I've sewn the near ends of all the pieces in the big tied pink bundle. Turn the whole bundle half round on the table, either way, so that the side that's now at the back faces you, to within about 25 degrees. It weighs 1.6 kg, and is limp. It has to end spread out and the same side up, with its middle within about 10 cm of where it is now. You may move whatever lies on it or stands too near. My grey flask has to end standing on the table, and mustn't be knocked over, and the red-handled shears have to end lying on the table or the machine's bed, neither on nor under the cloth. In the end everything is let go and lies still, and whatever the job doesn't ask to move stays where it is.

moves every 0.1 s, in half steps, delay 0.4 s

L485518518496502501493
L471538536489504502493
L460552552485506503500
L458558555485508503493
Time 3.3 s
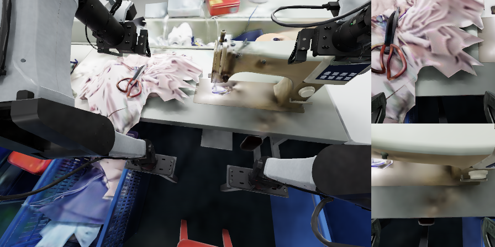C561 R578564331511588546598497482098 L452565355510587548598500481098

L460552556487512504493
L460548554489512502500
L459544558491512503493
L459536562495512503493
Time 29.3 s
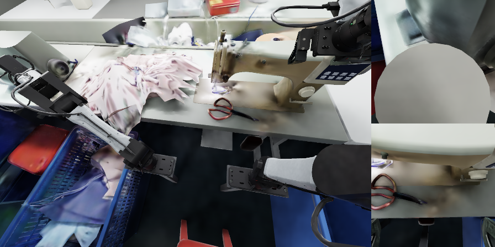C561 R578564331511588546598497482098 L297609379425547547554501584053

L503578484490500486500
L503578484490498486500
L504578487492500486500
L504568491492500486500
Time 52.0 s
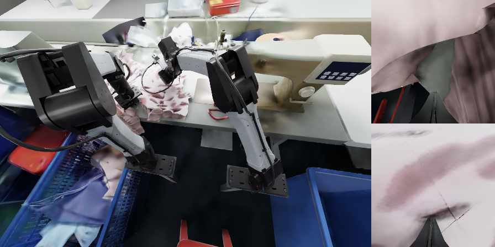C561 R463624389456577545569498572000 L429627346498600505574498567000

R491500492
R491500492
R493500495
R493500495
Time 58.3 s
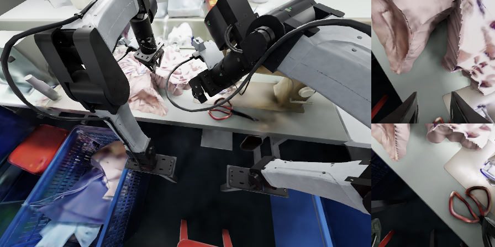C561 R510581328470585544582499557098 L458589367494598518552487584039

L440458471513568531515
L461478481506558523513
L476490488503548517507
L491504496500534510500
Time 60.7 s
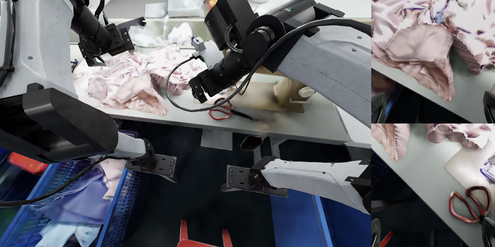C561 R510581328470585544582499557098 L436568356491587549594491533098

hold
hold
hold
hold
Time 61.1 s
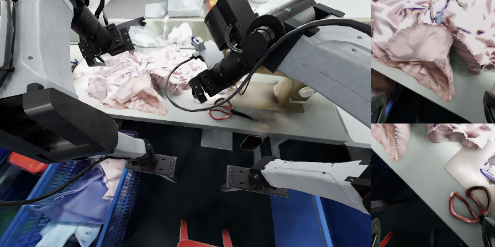C561 R510581328470585544582499557098 L436568356491587549594491533098

hold
hold
hold
hold
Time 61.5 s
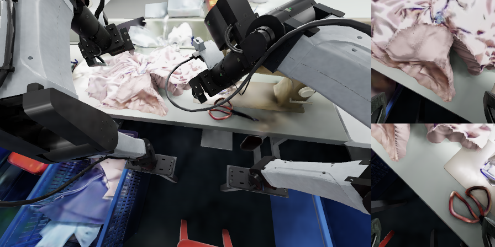C561 R510581328470585544582499557098 L436568356491587549594491533098

done
